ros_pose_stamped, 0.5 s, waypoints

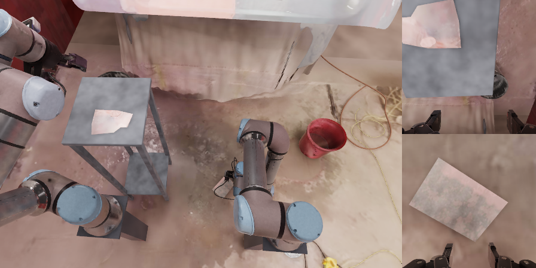R 353 -244 58, 0 0 -100, 99 -13 0, 49. L 378 410 1074, 46 2 -89, -1 100 1, 88. Camera -134 -39 1645, 47 3 -88, 7 -100 1
right_pose: {position: {x: 0.3531, y: -0.2442, z: 0.0575}, orientation: {x: -0.752, y: -0.659, z: 0.000, w: 0.000}}
right_gripper: {position: 0.0494}
left_pose: {position: {x: 0.3785, y: 0.4096, z: 1.0736}, orientation: {x: -0.005, y: 0.971, z: 0.008, w: 0.237}}
left_gripper: {position: 0.0876}

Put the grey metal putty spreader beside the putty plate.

right_pose: {position: {x: 0.3536, y: -0.2467, z: 0.0127}, orientation: {x: -0.755, y: -0.656, z: 0.000, w: 0.001}}
